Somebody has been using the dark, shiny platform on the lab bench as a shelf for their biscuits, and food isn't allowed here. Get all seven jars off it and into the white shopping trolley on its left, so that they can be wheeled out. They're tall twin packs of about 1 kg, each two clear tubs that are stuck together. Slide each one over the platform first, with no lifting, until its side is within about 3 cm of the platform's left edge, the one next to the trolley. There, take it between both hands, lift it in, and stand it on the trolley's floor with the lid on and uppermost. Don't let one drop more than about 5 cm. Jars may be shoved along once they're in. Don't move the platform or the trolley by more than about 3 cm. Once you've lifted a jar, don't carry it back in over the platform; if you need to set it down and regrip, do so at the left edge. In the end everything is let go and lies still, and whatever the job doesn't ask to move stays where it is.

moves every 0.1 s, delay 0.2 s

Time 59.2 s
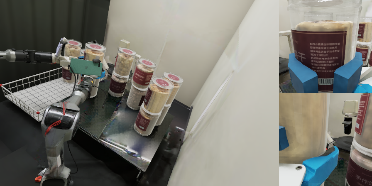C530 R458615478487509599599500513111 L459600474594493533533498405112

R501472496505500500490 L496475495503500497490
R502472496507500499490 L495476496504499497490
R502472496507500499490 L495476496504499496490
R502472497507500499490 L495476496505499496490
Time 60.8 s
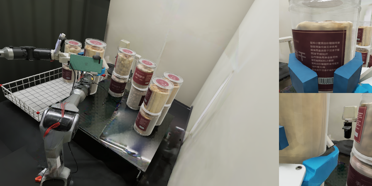C530 R457609477487506599599501513111 L458594472594490532533501405112

R502499500 L500503501
L500503501
L500503501
L500503501
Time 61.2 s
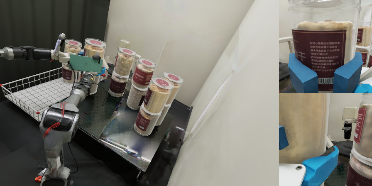C530 R457608477487505599599500513111 L458594472594490532533501405112

L500503501
L500503500
L500503500
R497497501500499501490 L497500500
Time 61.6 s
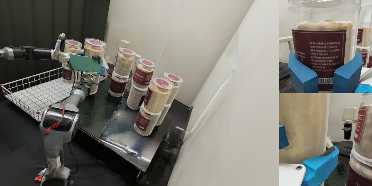C530 R457609477487505599599500513111 L458594473594490532532500405112

R493494502 L493497500500499501490
R482492505500497501490 L482495503500497501490
R473490508500495501490 L472493506502495501490
R464494513500494501490 L464498510502494501490
R461499515500494502490 L460503513502493501490
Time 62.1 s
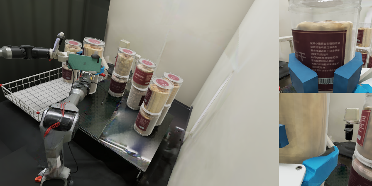C530 R453607478484504599599499516111 L454592474593490535535498406112

R466503514499495502490 L466506511501494502490
R466507515499495502490 L467510512501494502490
R464508516499495502490 L466512514502495502490
R467508516500496501490 L468512513502495501490
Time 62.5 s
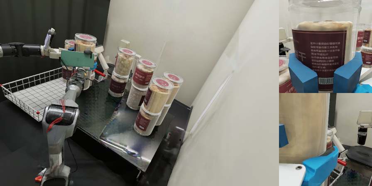C530 R440607482477504597597499523110 L441593478591490541541498409111

R468511517500496501490 L468514513502495501490
R466512517500496501490 L467515514503495501490
R469510517501496502490 L471514513503496501490
R470514518501497501490 L472517515503496502490
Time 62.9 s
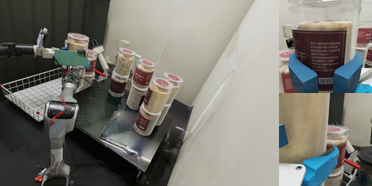C530 R427612487471505596596499529110 L428598483588490547547498412111

R470517520500497501490 L472521517503497502490
R474516518 L475519515502497501490
R476520521500498501490 L477523517502497501490
R478524523500498501490 L479527520502498501490
